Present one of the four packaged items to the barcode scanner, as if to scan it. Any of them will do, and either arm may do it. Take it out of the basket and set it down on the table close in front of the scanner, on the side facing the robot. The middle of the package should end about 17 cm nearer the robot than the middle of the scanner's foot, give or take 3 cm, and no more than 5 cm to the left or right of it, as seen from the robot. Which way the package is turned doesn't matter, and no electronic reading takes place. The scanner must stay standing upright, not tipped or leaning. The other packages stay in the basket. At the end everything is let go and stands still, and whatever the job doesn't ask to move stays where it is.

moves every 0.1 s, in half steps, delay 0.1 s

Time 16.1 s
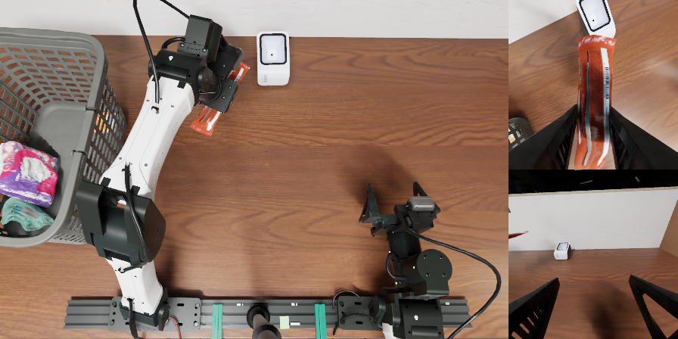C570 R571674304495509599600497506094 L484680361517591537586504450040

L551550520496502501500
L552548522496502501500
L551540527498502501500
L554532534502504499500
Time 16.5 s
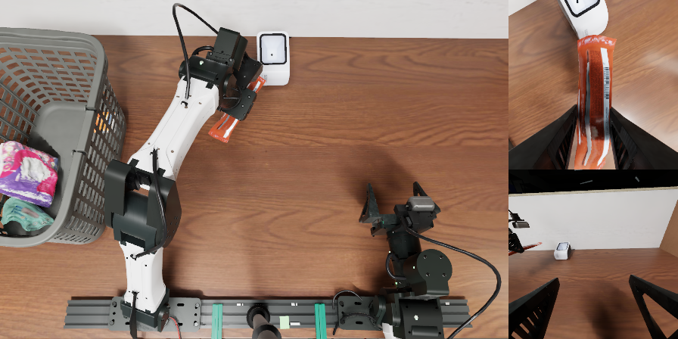C570 R571674304495509599600497506094 L494694361517594529584502446040

L555528536504504499500
L553530537504502499500
L550534536504502499500
L548538536504502499500
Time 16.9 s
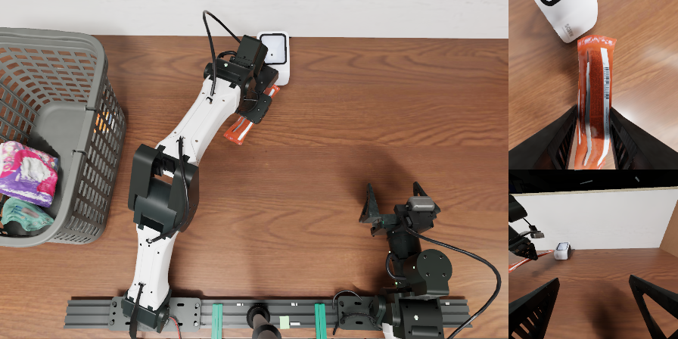C570 R571674304495509599600497506094 L502704364516595525582501443040

L546542535502502499500
L539540533
L531534529504500499500
L524522528504500501500
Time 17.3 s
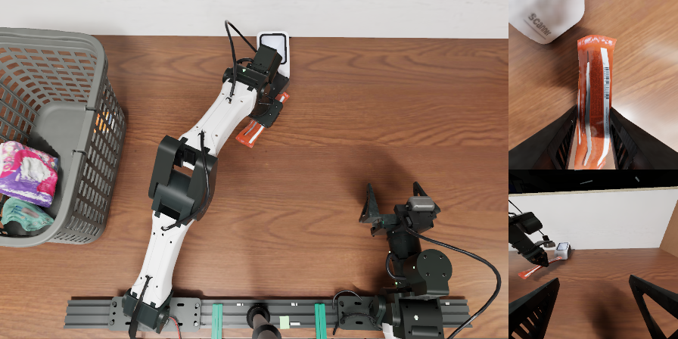C570 R571674304495509599600497506094 L509716366515596521581500441040

L521512529
L515506526506498498500
L512502523
L510496524506498498500
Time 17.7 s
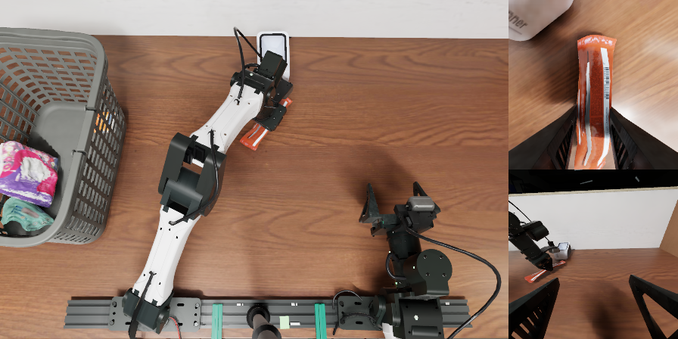C570 R571674304495509599600497506094 L511723367514597519581500441040

L510492522506498498500
L510492522508498497500
L508494518506500498500
L508492516506500498500
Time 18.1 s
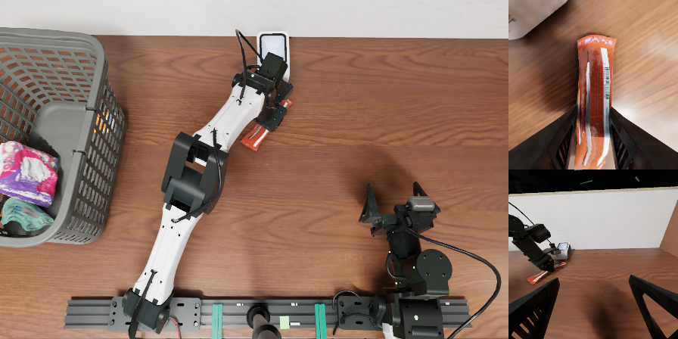C570 R571674304495509599600497506094 L512726368514597519581500441040

L508494516
L508496516
L508496516
L505496515
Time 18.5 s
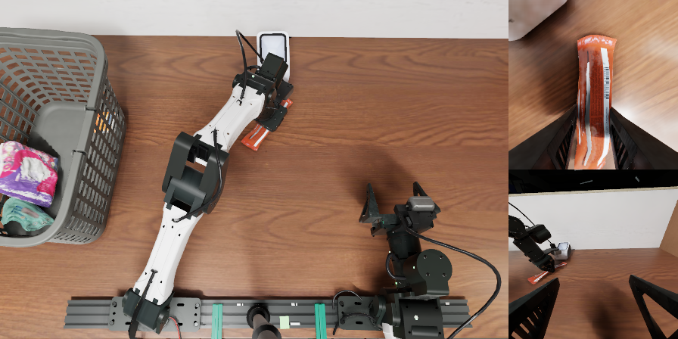C570 R571674304495509599600497506094 L512727369514597520581500441040

L505494513
L506494513
L505494513
L504494511
